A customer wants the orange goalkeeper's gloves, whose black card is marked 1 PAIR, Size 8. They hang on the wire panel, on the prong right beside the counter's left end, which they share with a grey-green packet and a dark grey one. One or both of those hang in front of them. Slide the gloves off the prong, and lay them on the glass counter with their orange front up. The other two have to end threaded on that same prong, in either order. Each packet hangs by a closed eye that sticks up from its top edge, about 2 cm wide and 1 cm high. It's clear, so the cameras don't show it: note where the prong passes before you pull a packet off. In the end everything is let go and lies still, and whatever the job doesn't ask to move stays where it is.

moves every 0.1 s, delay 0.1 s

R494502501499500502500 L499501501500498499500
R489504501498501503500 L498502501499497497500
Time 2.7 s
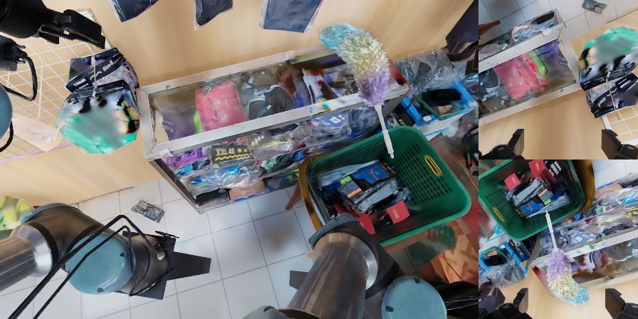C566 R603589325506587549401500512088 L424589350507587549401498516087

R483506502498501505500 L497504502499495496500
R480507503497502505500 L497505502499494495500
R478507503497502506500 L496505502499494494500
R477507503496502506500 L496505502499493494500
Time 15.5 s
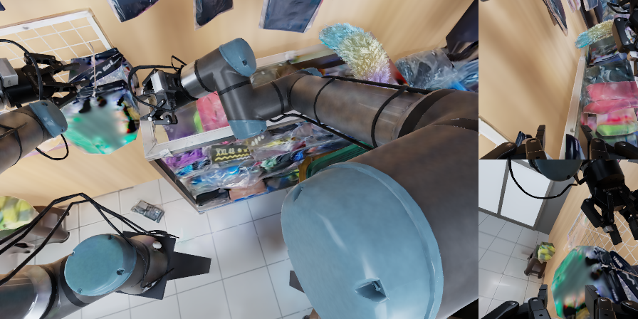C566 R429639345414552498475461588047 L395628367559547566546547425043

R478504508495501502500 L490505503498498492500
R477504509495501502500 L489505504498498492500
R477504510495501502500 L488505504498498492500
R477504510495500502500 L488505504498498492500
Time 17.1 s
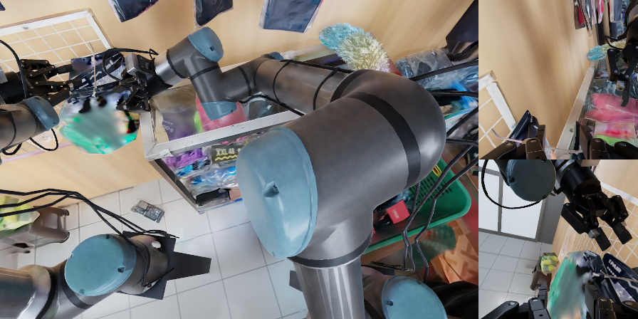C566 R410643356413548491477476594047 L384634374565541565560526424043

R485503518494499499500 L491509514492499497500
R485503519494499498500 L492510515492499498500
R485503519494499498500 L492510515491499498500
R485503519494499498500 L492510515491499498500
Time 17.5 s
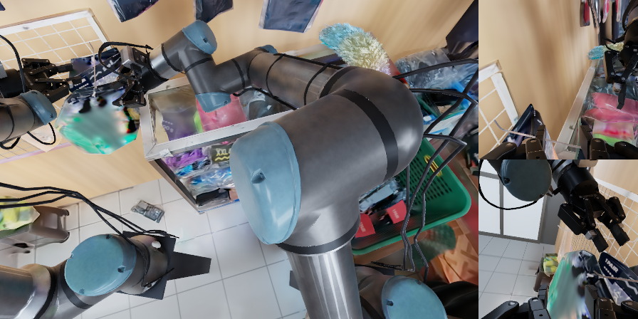C566 R406643361414549488476481595047 L382637377565543562561519423043

R485503519494500498500 L493510515491499498500
R486503518494500498500 L493509514492499499500
R488503517494500498500 L494509513493499499500
R489502516494499498500 L495508512493499500500
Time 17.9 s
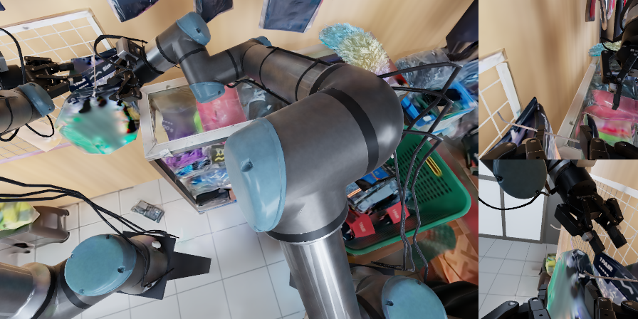C566 R403644365414549485475486596047 L381639381565547560562512422043

R491502515495499498500 L497507510494499500500
R492501514495499498500 L497506509494500500500
R493501513496499498500 L498506508494500500500
R494501512496499498500 L498505508495500500500
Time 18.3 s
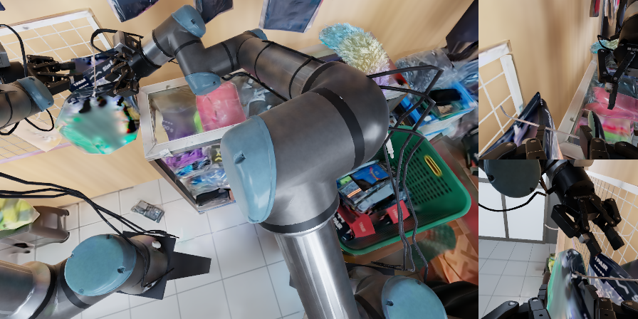C566 R401644369415550482474491596047 L380641383565550558562508422043

R494501511496499498500 L498505507495500500500
R495501510496500499500 L499504506496500500500
R495501509497500499500 L499504506496500500500
R496501508 L499503505497500500500
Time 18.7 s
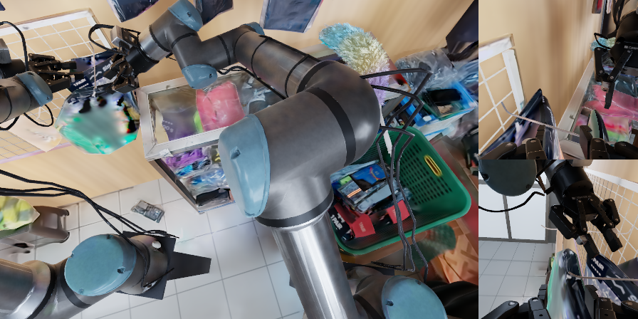C566 R400644371416551481474494596047 L379642384565552556562506422043

R497501508497500499500 L499503505497500500500
R497501507 L499503504
R497501506 L499503504497500500500
R498501506 L499502504
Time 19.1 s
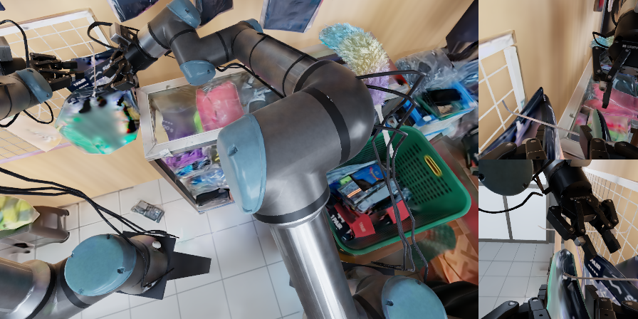C566 R399644373416551479474496596047 L379642385565553554562504422043

R498501505498500499500 L499502503
R498501505 L499502503
R498501505 L499502503498500500500
R498501505 L499502503
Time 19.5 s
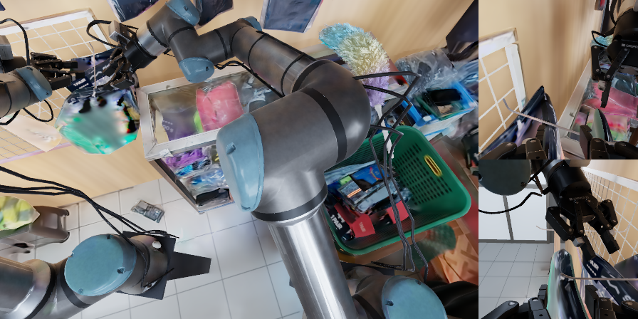C566 R398644374417551479474497596047 L379643386565554554562503422043

R498501505499499499500 L499502503
R498501505 L499502503498499500500
R498501504498499499500 L500502503
R498501504 L500502503
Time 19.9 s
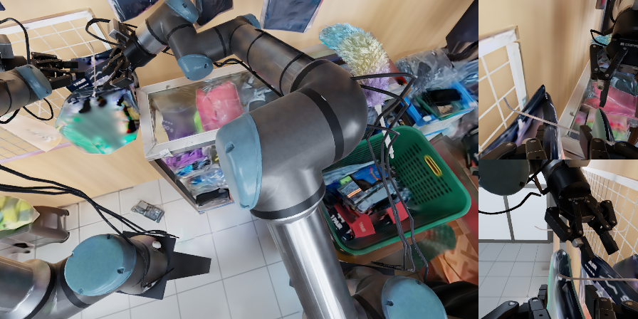C566 R397644375417552478473498596047 L379643387565555553563501422043

R499501504 L500501503498500500500
R499501504 L499501503
R499501504 L499501502
R499501503 L499501502
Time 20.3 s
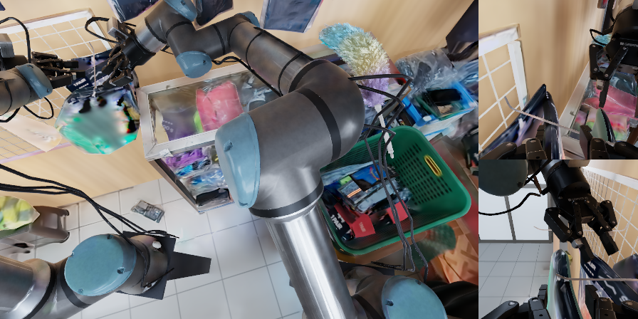C566 R397644375417552477473499596047 L379643387565555553563501422043

R500501502
R500501502
hold
hold
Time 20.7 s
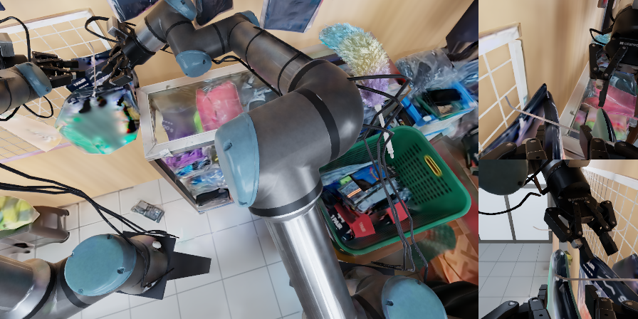C566 R397644376418552477473500596047 L379644387565555552563500422043

hold
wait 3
R498505500500499499494 L500504501499500502500
R497509500500497497494 L500508502498499503500
R495513500501496496494 L499511504497499504500
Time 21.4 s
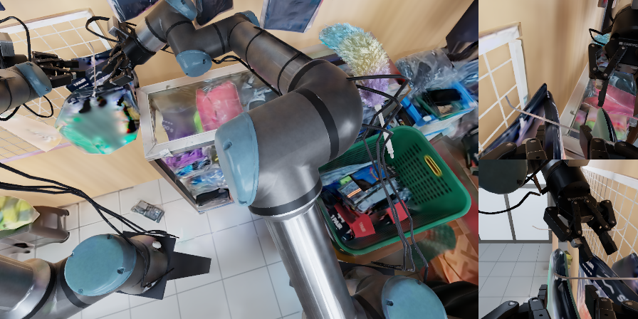C566 R397644376418552477473500596047 L379644388565556552563500422043

R495515500501495496490 L499512504496499504500
R494515500501495496500 L499513504496499504500
R495515500501495496500 L499512504496499504500
R495512500501496497500 L499510504497499503500
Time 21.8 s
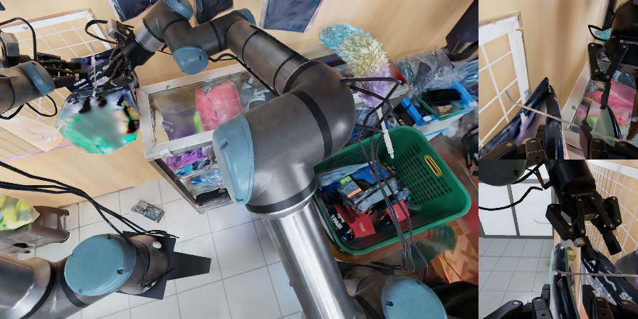C566 R396648377420555474469500595038 L378647389562560551563500422043

R496511500501497497500 L499509504497499503494
R496510500501497497500 L499508503498500503494
R496510500501497497500 L499507503498500503494
R496509499501497497500 L499507503498500503490
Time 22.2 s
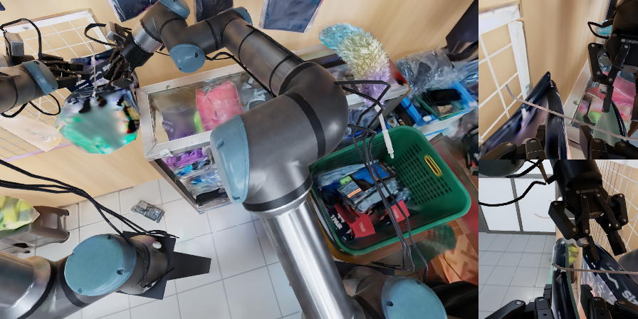C566 R395651377423557472466500594037 L378649389560563549564500423039

R497509499501497497500 L499506503498500502500
R497508499501497498500 L499506502
R497507499501498498500 L499506502498499502500
R497506500 L499505502
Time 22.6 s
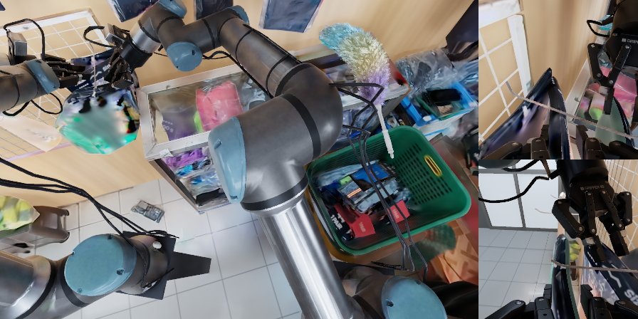C566 R394652377424558471464500593037 L378651390559564549563500423034

R498506500501498498500 L499505502
R498505500 L500504502
R498505499 L500504501499500501500
R498505499 L500504501
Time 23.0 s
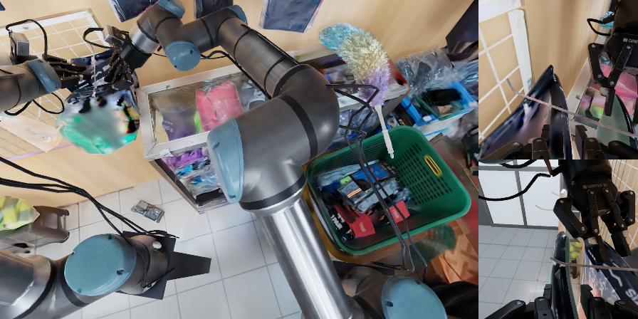C566 R394654377425560470463500593037 L378652391558566548564500423033

R498504499501499499500 L500504501499500501500
R498504499 L500503501
R498504499501498499500 L499503501499500501500
R498504500 L499503501
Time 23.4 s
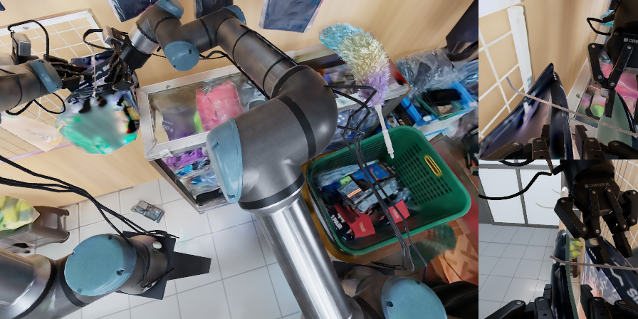C566 R394655377426560470462500593037 L378653391557566548564500423033

R498505500 L499503501498500501500
R498505500500498498500 L500503501
R498504499 L500503501499500502500
R499503499500499498486 L500503501499499501490
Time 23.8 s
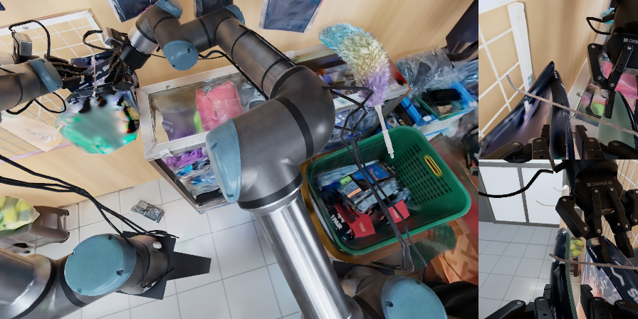C566 R393656377427561469461500592037 L378653391557567547564500423033

R499502499500499499486 L500502501499499501490
R499501499500500499486 L500501501500499501490
hold
hold
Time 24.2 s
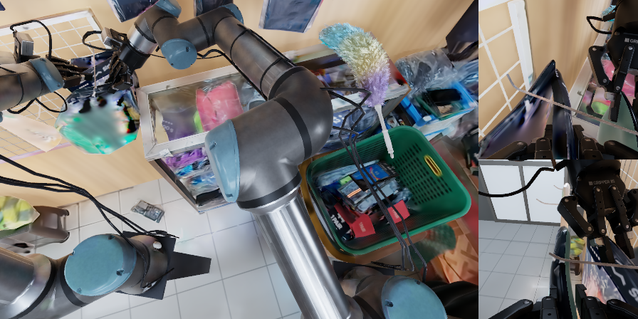C566 R393656377428561468460501592024 L378654391556568547564500423025

hold
hold
hold
hold
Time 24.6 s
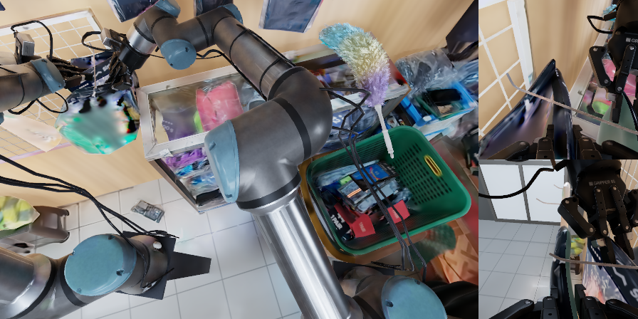C566 R393656377428562469461501592023 L378654391556568547565500424023

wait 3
R501500500500499501477 L500500500500501499477
R500500500500499501477 L500500500500501499477
R500500500500499501477 L500500500500501499477
hold
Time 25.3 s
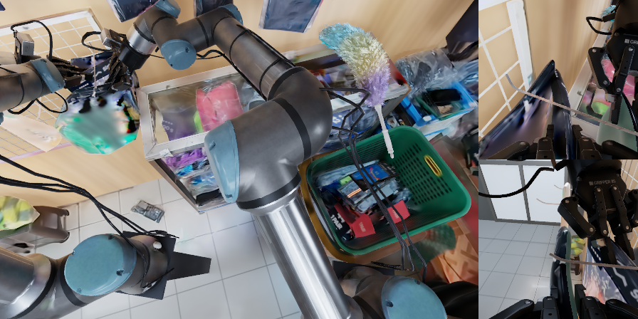C566 R393656377428561468460500592008 L378654391556568547564500423013

R500500501500500500493 L499501500499500500487
R500500501500500500495 L499501500499500500495
hold
hold
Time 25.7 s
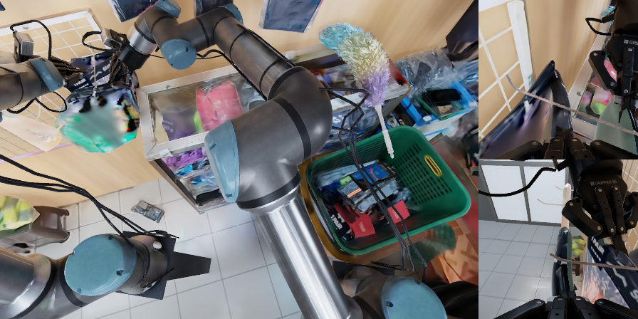C566 R393656377428561468460500592004 L378654391557568547564500423003

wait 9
R500501500
R500502500
R500502500
R500503499
R500504499
R500504499
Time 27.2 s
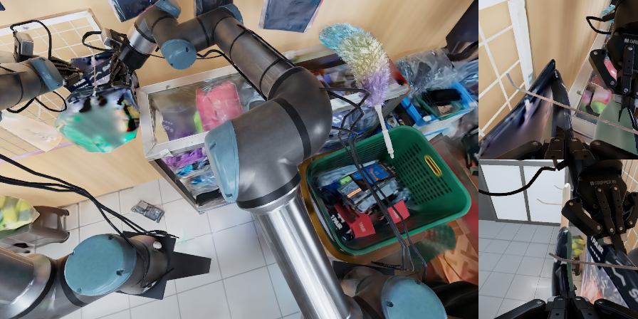C566 R393656377428561468460500592004 L377654391556568546564500423003

R500500500
hold
hold
R499498500
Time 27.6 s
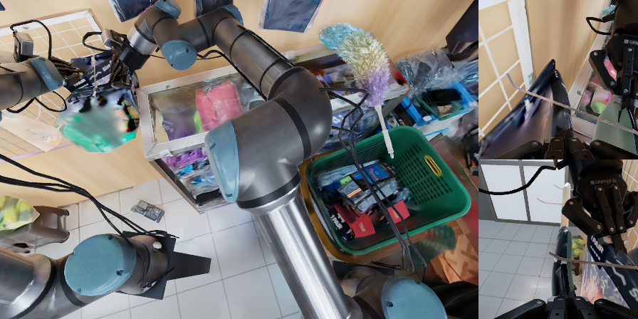C566 R393657377428561468460500592004 L377654391556568546564500423003

hold
hold
hold
hold
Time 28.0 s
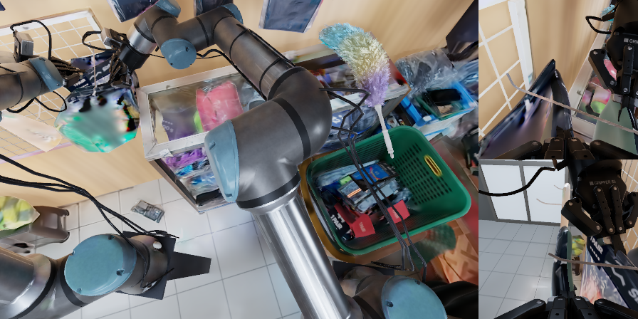C566 R393656377428561468460500592004 L377654391556568546564500423003

hold
R499498498 L500497499501499500497
R498496497 L499495497
R499495496 L500495494
R500495495 L501495491
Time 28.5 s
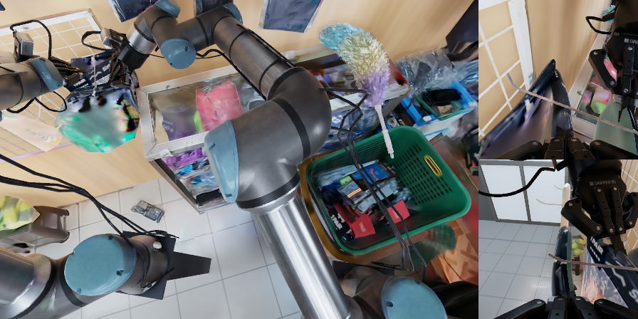C566 R392656377428561468460501592004 L377654391556568547564500423003

R501494493 L502496490
R502493492 L503497489
R503492491 L504498489
R503492490 L504498490
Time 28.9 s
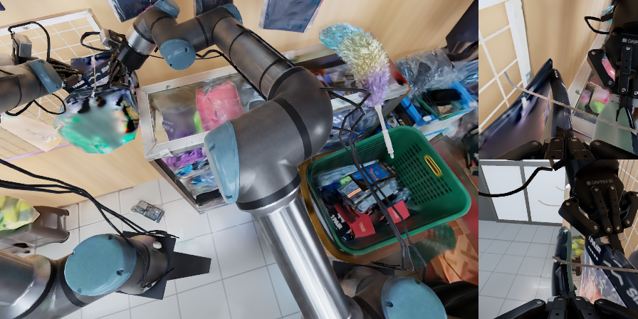C566 R393656376428561468460501592004 L377653389556568547565500424003

R503491490 L504498490
R503491490 L504498490
R503492490 L504498490
R503493490 L504498490
